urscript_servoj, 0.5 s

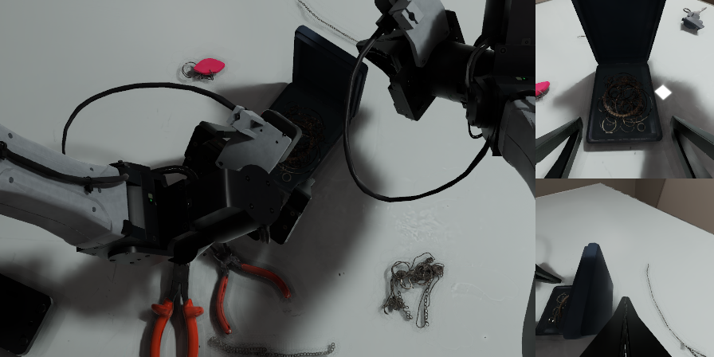R joints 22 114 73 -5 -45 -36, 405 -10 112, 19 84 -51, 97 -23 -1, 0. L joints -58 96 33 16 -35 -31, 267 47 40, 78 -18 -60, -23 -97 0, 98. Camera -40 -82 882, 32 14 -94, 40 -92 0
servoj([0.3782, 1.9846, 1.2690, -0.0908, -0.7917, -0.6259]) # right
rq_move(255) # right
servoj([-1.0186, 1.6720, 0.5676, 0.2876, -0.6071, -0.5383]) # left
rq_move(2) # left

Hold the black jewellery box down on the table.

servoj([-1.0162, 1.6644, 0.5667, 0.2806, -0.6243, -0.5373]) # left
rq_move(0) # left
